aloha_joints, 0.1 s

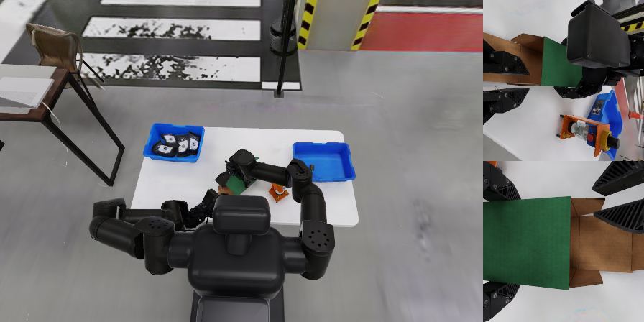R joints -70 -9 98 -72 19 21 73, 466 14 44, 6 -7 -100, 68 73 -1, 93. L joints -48 65 -100 -127 57 2 32, 346 72 91, 63 -53 -57, -64 -77 1, 21. Camera -150 -28 1323, 50 3 -86, 5 -100 -1
[-0.830, 1.134, -1.754, -2.209, 0.997, 0.037, 0.560, 0.20, -1.226, -0.164, 1.710, -1.249, 0.333, 0.364, 1.276, 0.90]

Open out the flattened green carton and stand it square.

[-0.870, 1.235, -1.749, -2.257, 1.002, 0.056, 0.480, 0.22, -1.256, -0.187, 1.694, -1.311, 0.329, 0.388, 1.311, 0.50]
